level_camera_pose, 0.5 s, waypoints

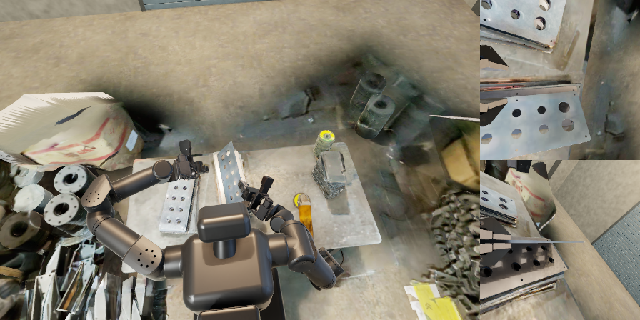R -19 1202 591, -50 38 78, 75 65 16, 5. L -210 1146 633, 22 90 38, 95 -28 13, 37. Camera 1363, -2 85 52, 100 2 0
R495801398450538578575565516005 L448787408522590538595472513037

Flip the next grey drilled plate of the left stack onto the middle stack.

R503809400440525576549586511000 L427809395548583527587451499038
